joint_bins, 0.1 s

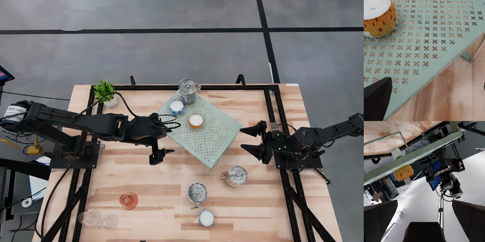R joints 17 11 4 4 27 27, 9 -213 216, 18 98 -5, -88 18 44, 80. L joints -4 78 57 -19 -9 -7, 3 59 202, 11 -74 -67, -99 -15 -1, 73. Camera -255 10 934, 42 1 -91, 0 -100 0

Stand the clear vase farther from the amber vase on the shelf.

128 128 128 128 128 128 255 128 122 123 127 140 139 234
